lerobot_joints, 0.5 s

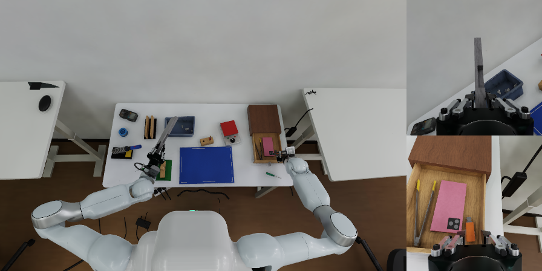R joints -16 13 -44 80 80 -30 5, 516 -559 63, 50 -9 -86, 6 -99 14, 30. L joints 5 -28 63 -125 -59 18 -51, 528 151 242, 90 -18 -40, -36 -84 -42, 18. Camera 77 -47 1375, 40 -2 -91, -3 -100 2
{"right_j1.pos": -16.3, "right_j2.pos": 13.5, "right_j3.pos": -43.7, "right_j4.pos": 80.0, "right_j5.pos": 79.7, "right_j6.pos": -29.6, "right_j7.pos": 4.8, "right_grip.pos": 36, "left_j1.pos": 4.6, "left_j2.pos": -27.6, "left_j3.pos": 63.0, "left_j4.pos": -124.7, "left_j5.pos": -59.2, "left_j6.pos": 18.0, "left_j7.pos": -50.8, "left_grip.pos": 22}

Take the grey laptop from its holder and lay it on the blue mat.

{"right_j1.pos": -16.3, "right_j2.pos": 13.5, "right_j3.pos": -43.7, "right_j4.pos": 80.0, "right_j5.pos": 79.7, "right_j6.pos": -29.6, "right_j7.pos": 4.8, "right_grip.pos": 35, "left_j1.pos": 11.9, "left_j2.pos": -32.2, "left_j3.pos": 76.4, "left_j4.pos": -122.9, "left_j5.pos": -22.8, "left_j6.pos": 18.2, "left_j7.pos": -52.4, "left_grip.pos": 0}
